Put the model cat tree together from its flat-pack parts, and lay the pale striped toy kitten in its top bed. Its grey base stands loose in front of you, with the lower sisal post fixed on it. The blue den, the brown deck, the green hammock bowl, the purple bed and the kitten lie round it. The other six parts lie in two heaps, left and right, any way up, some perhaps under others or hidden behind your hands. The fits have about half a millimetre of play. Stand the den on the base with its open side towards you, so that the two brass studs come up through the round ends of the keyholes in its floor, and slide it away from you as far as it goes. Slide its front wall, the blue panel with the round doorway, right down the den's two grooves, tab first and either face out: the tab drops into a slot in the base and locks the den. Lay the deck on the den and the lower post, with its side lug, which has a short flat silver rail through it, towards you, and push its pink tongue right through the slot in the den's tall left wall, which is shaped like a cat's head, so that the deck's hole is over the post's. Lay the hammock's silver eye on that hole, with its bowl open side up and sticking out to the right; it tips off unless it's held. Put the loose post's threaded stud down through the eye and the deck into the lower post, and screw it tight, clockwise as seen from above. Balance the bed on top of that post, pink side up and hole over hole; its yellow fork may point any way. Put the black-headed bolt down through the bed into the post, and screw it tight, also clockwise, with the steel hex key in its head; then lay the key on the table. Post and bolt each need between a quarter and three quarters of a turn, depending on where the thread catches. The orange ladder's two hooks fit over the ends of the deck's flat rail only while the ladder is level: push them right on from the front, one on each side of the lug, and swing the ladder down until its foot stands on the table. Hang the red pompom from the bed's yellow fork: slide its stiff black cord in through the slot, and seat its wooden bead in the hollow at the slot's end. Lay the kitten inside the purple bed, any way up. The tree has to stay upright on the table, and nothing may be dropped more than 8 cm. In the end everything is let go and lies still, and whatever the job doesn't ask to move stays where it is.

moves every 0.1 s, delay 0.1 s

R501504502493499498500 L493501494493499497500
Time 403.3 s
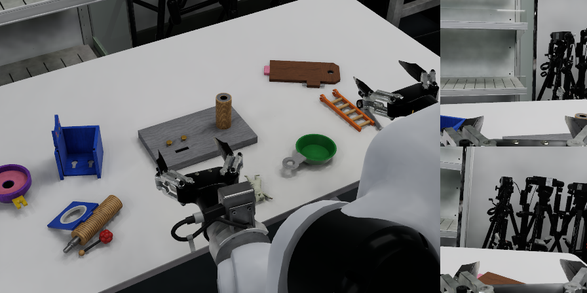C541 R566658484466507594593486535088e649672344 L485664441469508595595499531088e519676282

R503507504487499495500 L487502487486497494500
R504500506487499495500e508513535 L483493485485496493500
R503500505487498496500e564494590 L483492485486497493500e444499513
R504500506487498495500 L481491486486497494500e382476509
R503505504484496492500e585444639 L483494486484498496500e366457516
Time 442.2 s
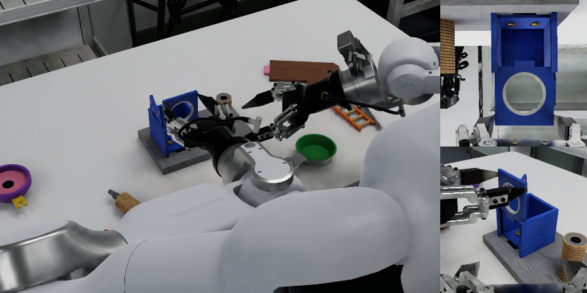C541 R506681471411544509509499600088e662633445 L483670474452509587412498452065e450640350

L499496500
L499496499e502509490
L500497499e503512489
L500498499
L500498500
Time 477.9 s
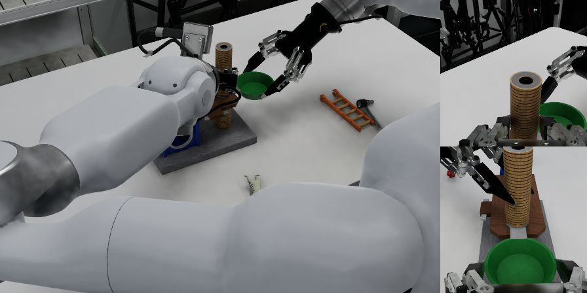C541 R512680495426556463456500590075e634617464 L502667495531548582594500465030e442614352

L501502499500517500490
L501502499500517501490
L501502499499518501490
L501502499499518501490
L500502499500518501490
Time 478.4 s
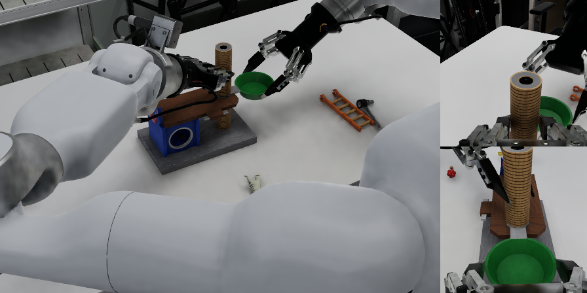C541 R512680495426556463456500590075e634617464 L503667494555547569579499438030e442612354

L501502499500518501490
L501502499500518501490
L501502499500518501490
L501502499499518502490
L501502499499519502490
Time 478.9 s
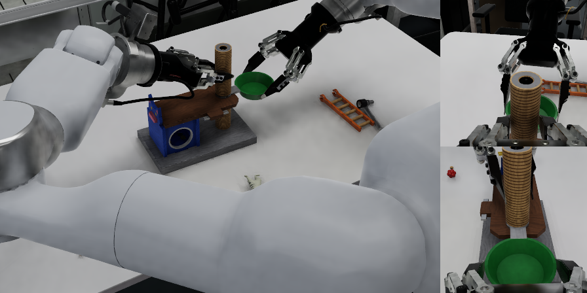C541 R512680495426556463456500590075e634617464 L504667493573547549556500417030e447611366

L501502499500519501490e521508537
L500502499500518501490e525509539
L500502500500510501490
L500502501500503501490
L500502500
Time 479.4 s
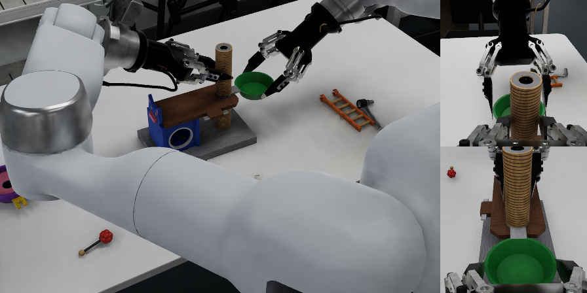C541 R512680495426556463456500590075e634617464 L505667493582547532536500407030e454612378

L500502499
L500502499
L500502500
L500502500
L500502499
L501502499
L500502500
L500502500
L500502499
L500502499
L500502500500501502521
L501502500500501502521
L501502499500501501518
L501498499500501501505
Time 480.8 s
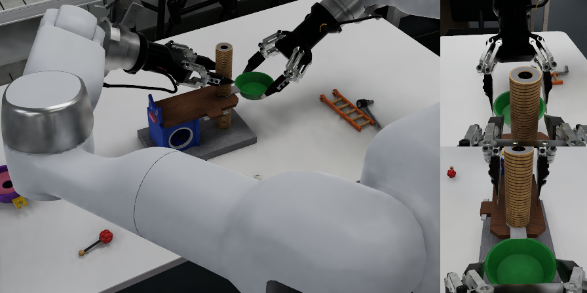C541 R512680495426556463456500590075e634617464 L505669493582548532536499407049e454613378

L501497500
L501496500
L501496500
L501496500501498500500
L500495501501493499500
L500494499501492499500
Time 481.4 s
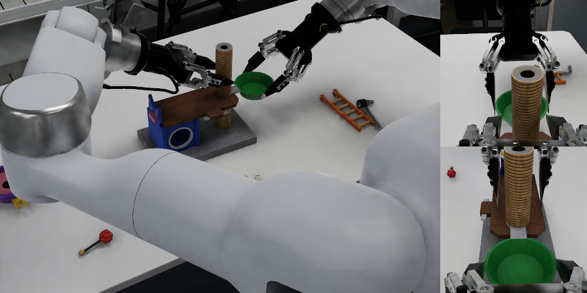C541 R512680495426556463456500590075e634617464 L504669494580547537542499409049e452613375

L502495497501492499500
L504494498502489499500
L504495498501485500500
L506495496501485500500
L509493496501485500500
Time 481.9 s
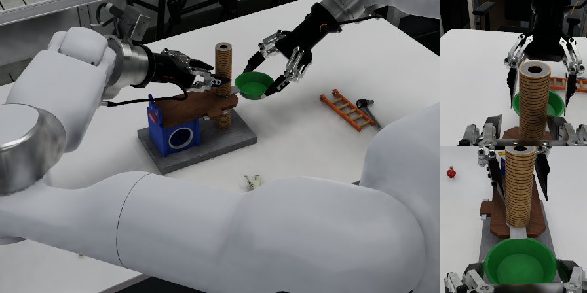C541 R512680495426556463456500590075e634617464 L502669495568547557565499424049e445613362

L507494497501485500500
L508493497501485500500
L507493498501485500500e496513480
L508493498501485500500e498515483
L508492499502484499500
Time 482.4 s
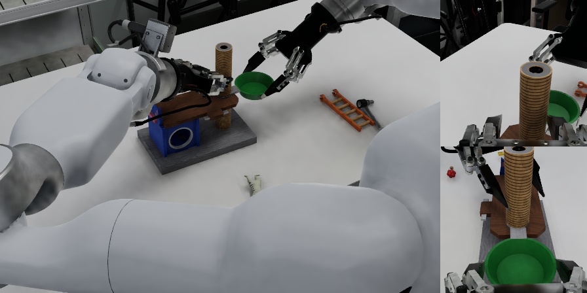C541 R512680495426556463456500590075e634617464 L500670495545548576586499449049e442617351

L508492498502484500500
L507493498501484500500
L507492500502485500500
L508492501502485500500
L507492501502484500500
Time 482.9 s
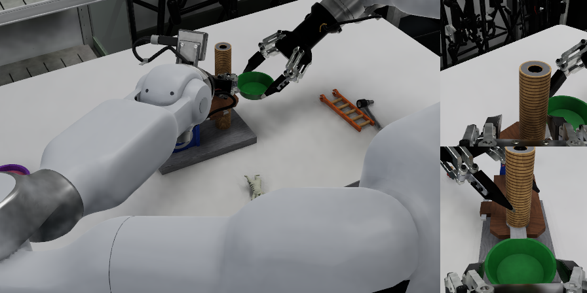C541 R512680495426556463456500590075e634617464 L499670494517548586598500480049e443624350

L507491502502484500500
L507491502502484499500
L507491503502484499500
L506491503502484499500
L506491503502484500500
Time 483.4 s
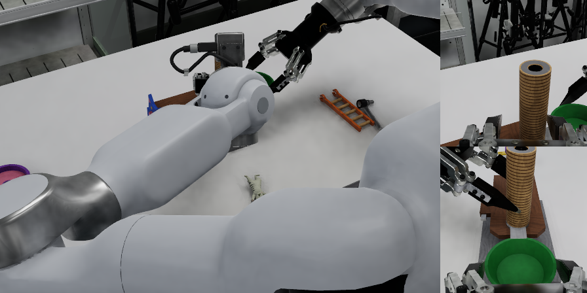C541 R512680495426556463456500590075e634617464 L498670493488548587599500513049e450633360

L506492503502484500500e524523529
L505492504502483499500e527524530
L503493505502482499500
L503493505502483499500
L502494505502483499500
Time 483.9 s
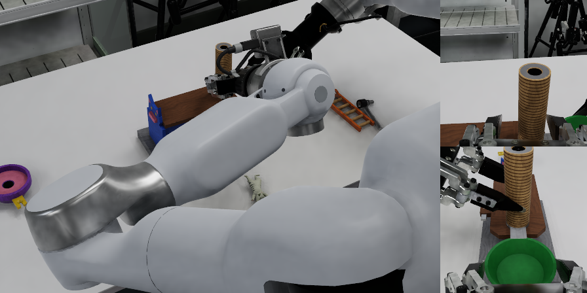C541 R512680495426556463456500590075e634617464 L498669492461548579590501544049e461641373

L501493505502490500500
L502493506502498500500
L498493504
L499493504
L499493504
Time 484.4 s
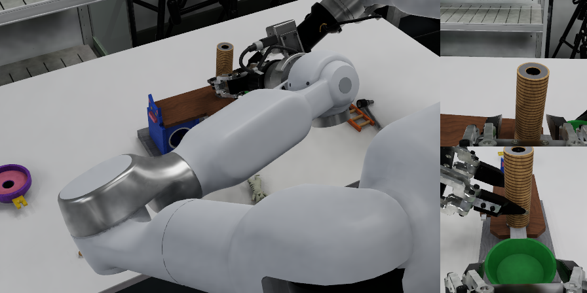C541 R512680495426556463456500590075e634617464 L498670492454548575586501552049e467644379

L499493504
L499493504
L499494503
L500496502
L500497502
hold
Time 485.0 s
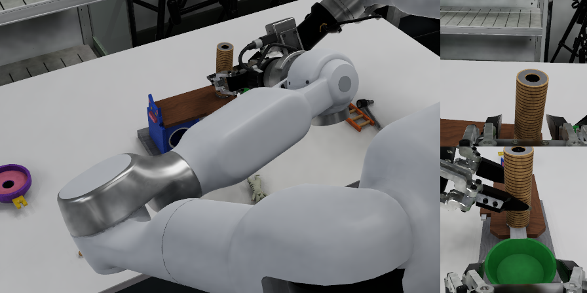C541 R512680495426556463456500590075e634617464 L498668493454547576586500552049e467644379

hold
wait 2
L502499501501500500488
L503498501501500500488
L502500500500500500460
L501501500500500500461
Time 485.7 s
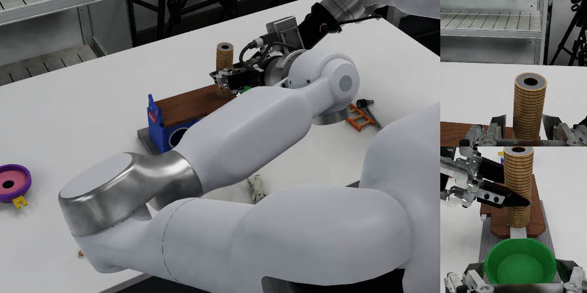C541 R512680495426556463456500590075e634617464 L499667493454546576586499552030e466643378

L500501499500500500472
L500501499500500500472
L500501499500500500472
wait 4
L501502500500507500490
L501502501501515499490
L502502500501518499490
L503502499500518500490
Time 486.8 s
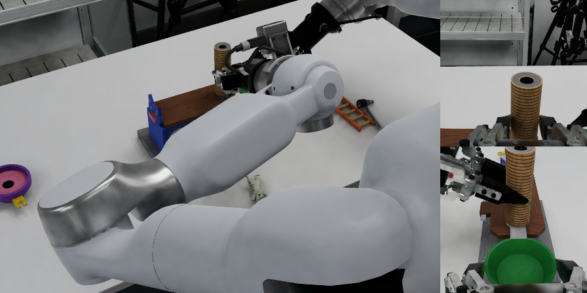C541 R512680495426556464456500590075e634617464 L499667494468544584593498537030e460641371

L503502499499518500490
L503502499499518500490
L502502499499518500490
L502502498499518500490e484488472
L502502498500518500490e486488475
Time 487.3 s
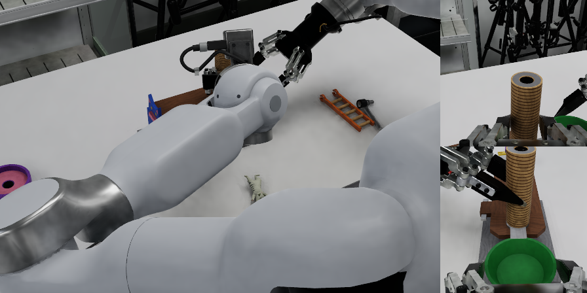C541 R512680495426556463456500590075e634617464 L500667495497545589600498505030e449633357

L501502499500518500490
L501502499499518500490
L501502499499517500490
L501502499499517501490
L501502500499518501490
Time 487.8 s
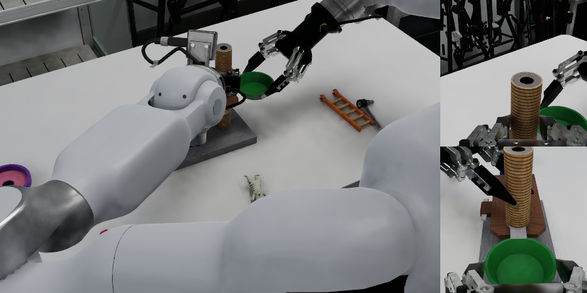C541 R512680495426556463456500590075e634617464 L502667495525544586596499472030e443626349

L501502500499518500490
L500502500499517500490
L500502499499517500490
L501502500500518500490
L501502500500518500490
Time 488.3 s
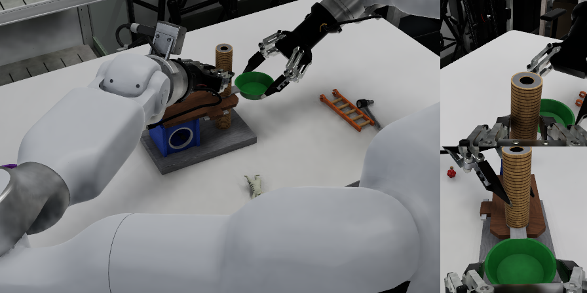C541 R512680495426556463456500590075e634617464 L503667494552544573582499443030e442620350

L501502500499517500490
L500502501499510500490
L500502502
L500502501
hold
